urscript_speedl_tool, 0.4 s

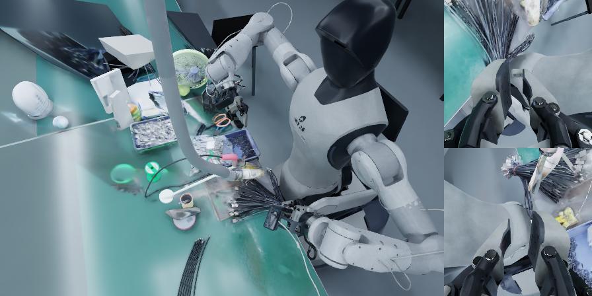R 81 896 748, 36 44 -82, -79 61 -1, 18. L 202 899 418, -38 60 71, 29 -65 70, 10. Camera 1121, 0 81 58, 100 0 0

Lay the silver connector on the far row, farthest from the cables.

speedl(in_tool([-0.083, 0.119, -0.025, -0.49, -0.46, -0.53]), a=5) # right
rq_move(221) # right
speedl(in_tool([-0.086, -0.238, -0.051, 0.78, -0.26, 0.13]), a=5) # left
rq_move(255) # left
